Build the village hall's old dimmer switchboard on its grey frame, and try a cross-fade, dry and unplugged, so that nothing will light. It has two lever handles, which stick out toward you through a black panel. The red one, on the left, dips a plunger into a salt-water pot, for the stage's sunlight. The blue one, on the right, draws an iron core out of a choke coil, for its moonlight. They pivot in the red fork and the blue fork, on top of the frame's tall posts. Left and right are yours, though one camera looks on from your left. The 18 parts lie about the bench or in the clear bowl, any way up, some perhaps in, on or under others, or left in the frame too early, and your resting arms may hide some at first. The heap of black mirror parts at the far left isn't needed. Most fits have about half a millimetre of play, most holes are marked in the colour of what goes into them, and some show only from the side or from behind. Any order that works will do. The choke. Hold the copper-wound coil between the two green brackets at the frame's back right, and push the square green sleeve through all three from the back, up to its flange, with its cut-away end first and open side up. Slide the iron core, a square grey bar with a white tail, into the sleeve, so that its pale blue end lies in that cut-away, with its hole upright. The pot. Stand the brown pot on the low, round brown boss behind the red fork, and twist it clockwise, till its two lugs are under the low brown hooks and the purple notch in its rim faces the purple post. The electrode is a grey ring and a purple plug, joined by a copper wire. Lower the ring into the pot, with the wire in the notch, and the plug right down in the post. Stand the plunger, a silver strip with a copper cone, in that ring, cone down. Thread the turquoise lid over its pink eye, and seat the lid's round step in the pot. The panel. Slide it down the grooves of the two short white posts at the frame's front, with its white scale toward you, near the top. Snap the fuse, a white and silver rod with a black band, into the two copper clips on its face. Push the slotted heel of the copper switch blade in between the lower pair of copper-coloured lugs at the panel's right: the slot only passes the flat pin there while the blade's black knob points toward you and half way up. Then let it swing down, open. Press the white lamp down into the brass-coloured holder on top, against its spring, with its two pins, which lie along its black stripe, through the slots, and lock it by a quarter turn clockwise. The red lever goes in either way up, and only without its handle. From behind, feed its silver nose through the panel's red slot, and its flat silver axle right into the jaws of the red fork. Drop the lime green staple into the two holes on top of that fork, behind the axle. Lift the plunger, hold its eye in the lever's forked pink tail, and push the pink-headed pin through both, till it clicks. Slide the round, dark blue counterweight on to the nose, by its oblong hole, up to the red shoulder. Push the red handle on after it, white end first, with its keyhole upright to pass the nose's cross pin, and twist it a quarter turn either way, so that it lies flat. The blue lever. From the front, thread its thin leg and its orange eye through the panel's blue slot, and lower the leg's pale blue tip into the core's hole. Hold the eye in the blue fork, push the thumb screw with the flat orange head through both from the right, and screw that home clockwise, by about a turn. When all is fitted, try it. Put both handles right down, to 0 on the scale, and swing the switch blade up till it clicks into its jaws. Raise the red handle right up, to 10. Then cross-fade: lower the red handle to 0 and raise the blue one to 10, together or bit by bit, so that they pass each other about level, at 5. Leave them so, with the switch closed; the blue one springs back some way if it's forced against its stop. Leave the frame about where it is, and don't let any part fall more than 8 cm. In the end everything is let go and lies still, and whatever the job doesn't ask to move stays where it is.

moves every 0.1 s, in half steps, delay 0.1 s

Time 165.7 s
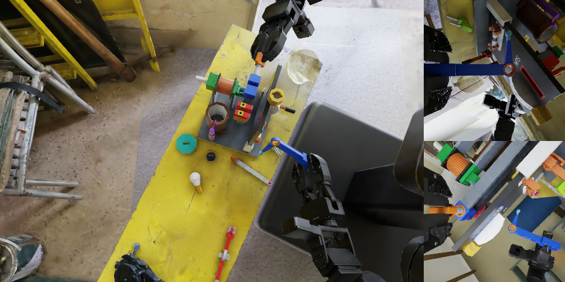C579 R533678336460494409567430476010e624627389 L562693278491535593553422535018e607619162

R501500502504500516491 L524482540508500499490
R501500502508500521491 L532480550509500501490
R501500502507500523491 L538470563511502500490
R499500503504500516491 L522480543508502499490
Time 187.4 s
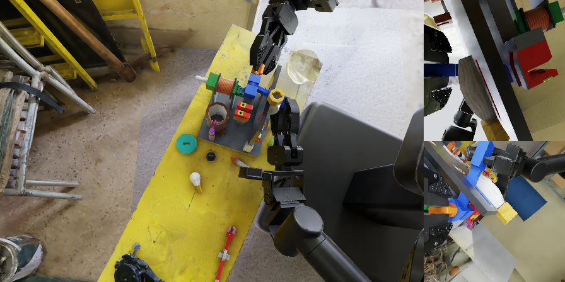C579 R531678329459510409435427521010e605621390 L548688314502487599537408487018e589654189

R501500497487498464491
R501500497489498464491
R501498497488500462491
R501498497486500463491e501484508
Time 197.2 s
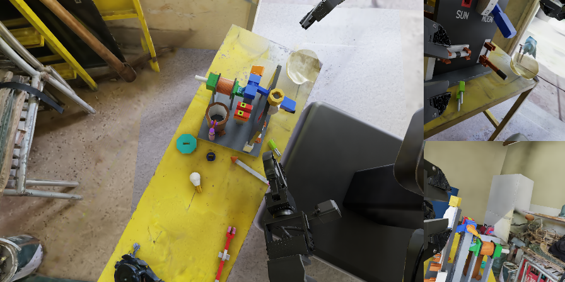C579 R559664354430501429480596521025e654595395 L543707279497545589541582460032e574629160

L502498499497546589500
L502504493484534555500
L506512483468522523500
L502510482464516513500
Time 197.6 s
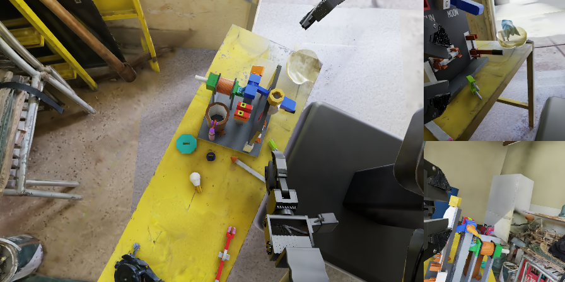C579 R559664354430501429480596521025e654595395 L543709278500555583485582445032e570627159

L500508483466516513500e474492499
L500508483466516511500
L498506484466514511500
L498506484466516513500
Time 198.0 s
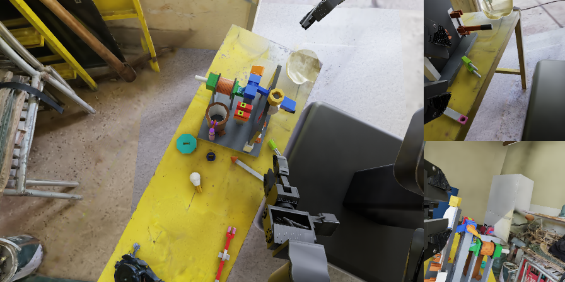C579 R559664354430501429480596521025e654595395 L543711274502573569474567430032e565626159

L503508484466516513500
L499508485466516513500
L502508489467516510500
L500508489467514510500
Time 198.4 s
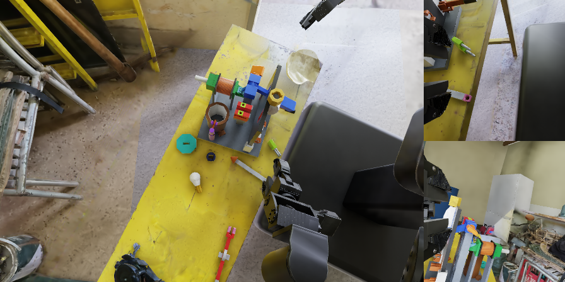C579 R559664354430501429480596521025e654595395 L543714269502588547461544419032e560630163

L498508490466514511500
L499506492469514509500
L500504494476512509500
L500506494479510508500
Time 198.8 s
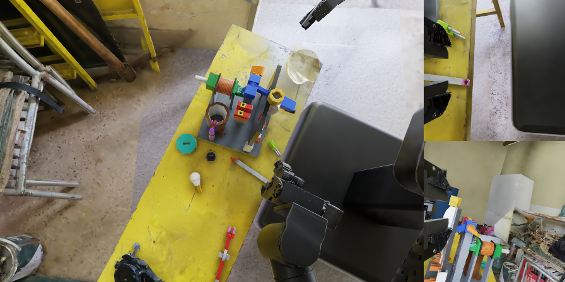C579 R559664354430501429480596521025e654595395 L543716265498597525452521415032e556638171

L502504499489506504500
L499504498491506504500
L499506492484508504500
L502506493482508504500
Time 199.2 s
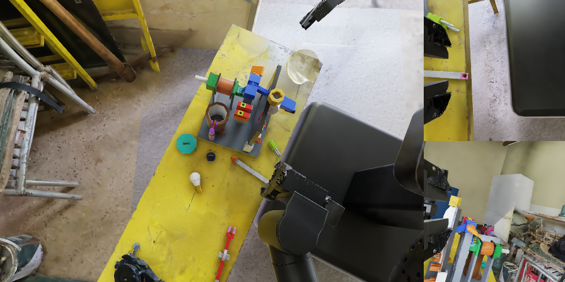C579 R559664354430501429480596521025e654595395 L543717264496599514447510416032e555642175

L500504496482508504500
L501504497491504504500
hold
hold
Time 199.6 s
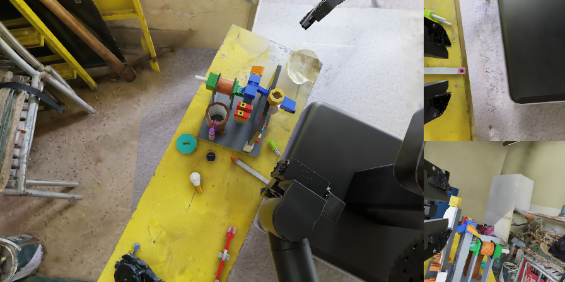C579 R559664354430501429480596521025e654595395 L543718263494600506444501417032e554645180

hold
hold
L496516500
L494528500
L494532500
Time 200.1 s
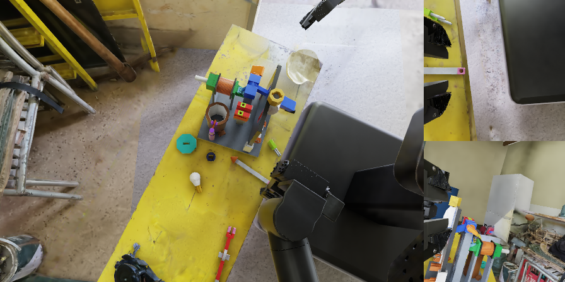C579 R559664354430501429480596521025e654595395 L543720263493600506444501417032e554645180

L496522501
L498518501
L498516501
L498514501
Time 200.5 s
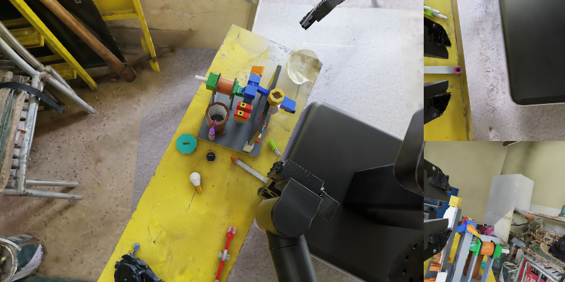C579 R559664354430501429480596521025e654595395 L542724263493600506444501417032e554646181

L498512501
L500512500
L500512500
L500512500
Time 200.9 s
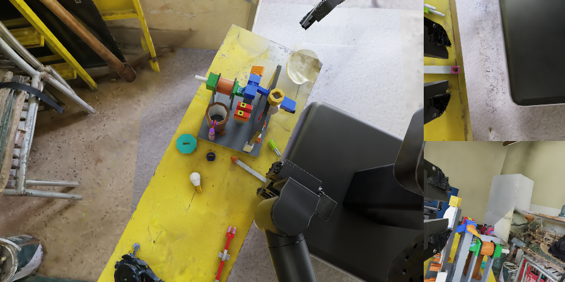C579 R559664354430501429480596521025e654595395 L542726263493600506444501417032e554647182

L500508500
L500504500498502501468
L500502500498502501468
L500502500500500500476
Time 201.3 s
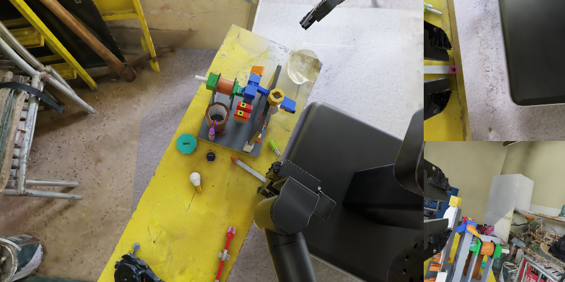C579 R559664354430501429480596521025e654595395 L542728263493600505443500418012e554647182

L500500500500500500489
L499500498500500500489
L499500498500500500489
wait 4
L497470499499498498490
L496438500501498497490
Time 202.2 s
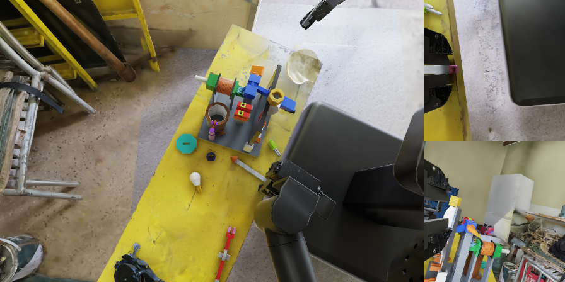C579 R559664354430501429480596521025e654595395 L542727263494600505444500417012e554647182

L483420511507490489490
L473418512509482479490
L463430514512476474490
L462442512512476474490
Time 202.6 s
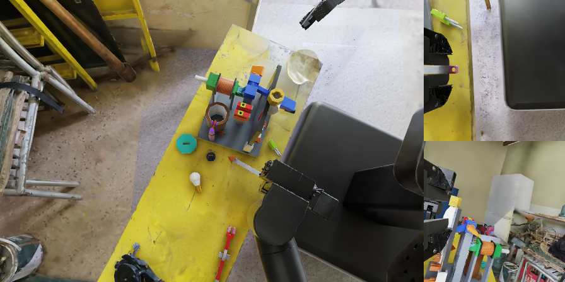C579 R559664354430501429480596521025e654595395 L540712264505599509451510413012e550643180

L461450510512474474490e458464486
L462452512512474474490e460462485
L460452508510476475490
L463452510511476472490
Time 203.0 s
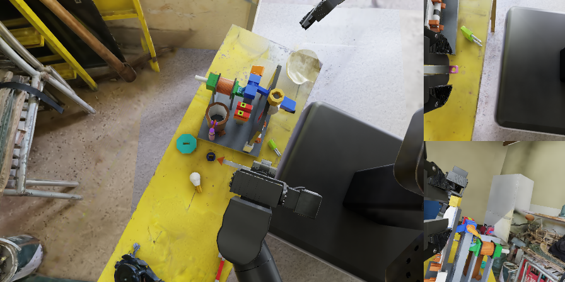C579 R559664354430501429480596521025e654595395 L533701267524595521473527408012e542637177

L464452511511476472490
L464452511511476472490
L464452511511476472490
L463452510511474472490
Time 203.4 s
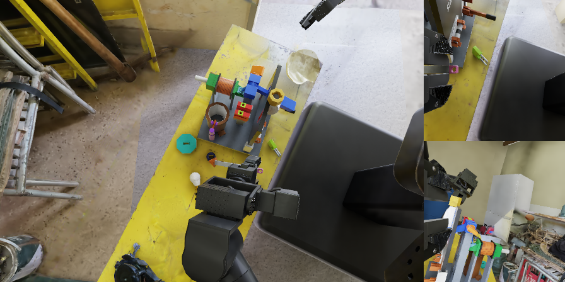C579 R559664354430501429480596521025e654595395 L528693269537587532492537407012e540634176

L464452511511474472490
L466452511511476472490
L466452511511476472490
L466452511511476472490
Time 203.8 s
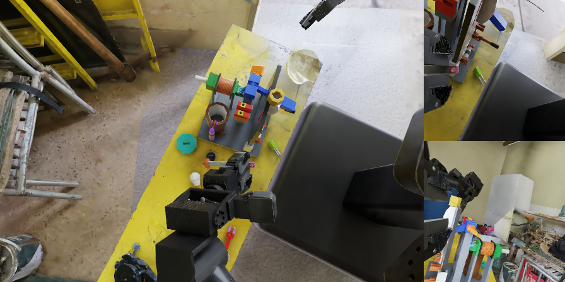C579 R559664354430501429480596521025e654595395 L522683271547576545516543411012e538632175

L466454513511476472490
L466454513511476472490
L468458516511476472490e495492498
L471460519511476472490
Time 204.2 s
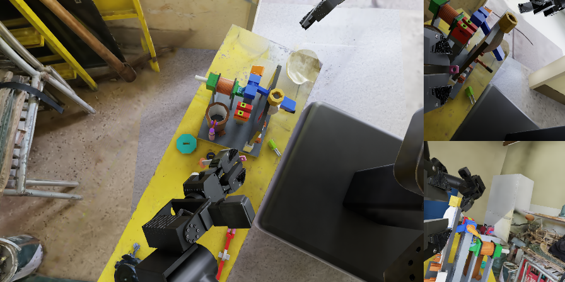C579 R559664354430501429480596521025e654595395 L516674273552561559539545420012e538631175

L474466522510476471490
L478470525512476470490
L480476533512476470490
L484478536512478470490
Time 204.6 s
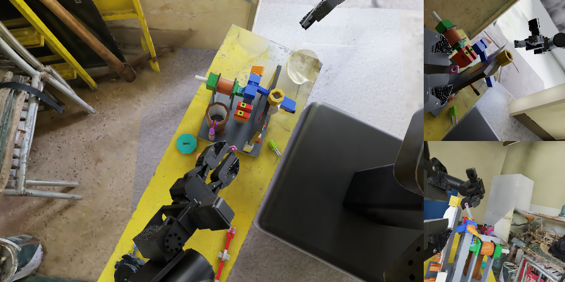C579 R559664354430501429480596521025e654595395 L510666279551543574563539433012e538632175

L485482540513478472490
L486486544511476472490
L492492548510476471490
L496494551512478470490
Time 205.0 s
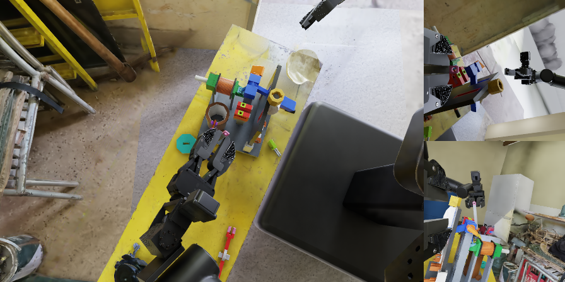C579 R559664354430501429480596521025e654595395 L507664286546529584578531446012e540635177

L497500555512478470490
L498504558512478470490
L503504535508488482490e522530519
L503502531507490485490e522526519
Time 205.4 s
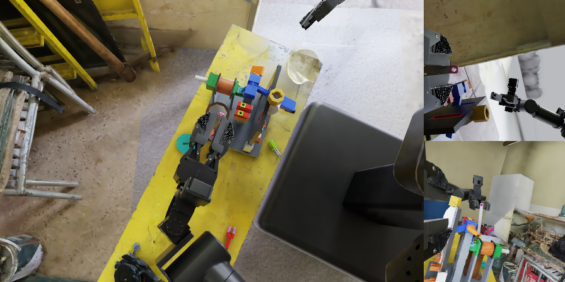C579 R559664354430501429480596521025e654595395 L506664296537514592590519461012e544641181

L496500534508486482490
L501500536508486480490
L502500523504492488490
L503498518505494492490
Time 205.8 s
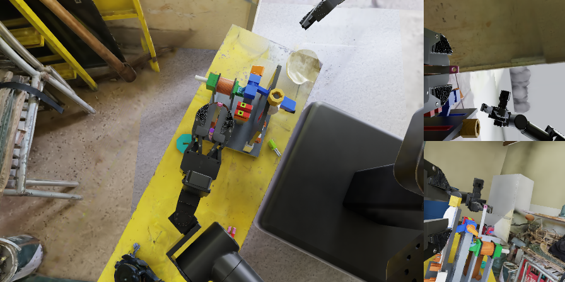C579 R559664354430501429480596521025e654595395 L505664302530507595595510470012e548645184

L499498520505494490490
L501500519505494490490
L500500517504494492490
L501500515504494492490
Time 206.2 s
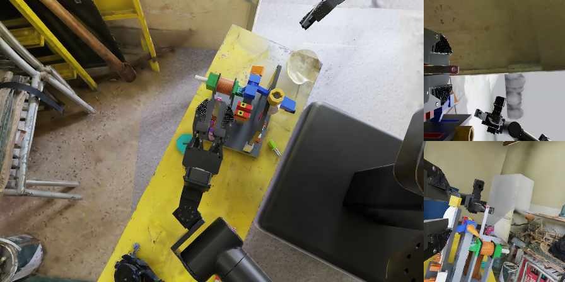C579 R559664354430501429480596521025e654595395 L505664305526503597596506474012e549647185

L503500514502496493490
L503498514502496493490
L503498514504496494490
L504498509504498494490
